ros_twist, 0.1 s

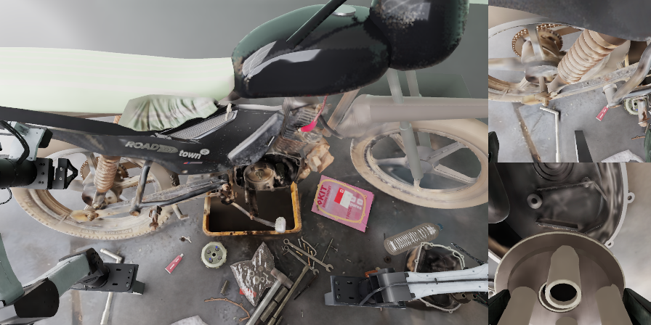R 46 -833 217, 0 2 -100, -68 -73 -1, 76. L 196 444 706, 48 -1 -88, -1 -100 1, 98. Camera -93 -13 1325, 48 0 -88, 5 -100 2

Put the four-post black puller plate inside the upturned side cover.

right_twist: {linear: {x: 0.047, y: -0.049, z: -0.274}, angular: {x: 0.00, y: 0.00, z: 0.00}}
right_gripper: {position: 0.035}
left_twist: {linear: {x: 0.000, y: 0.000, z: 0.000}, angular: {x: 0.00, y: 0.00, z: 0.00}}
left_gripper: {position: 0.098}
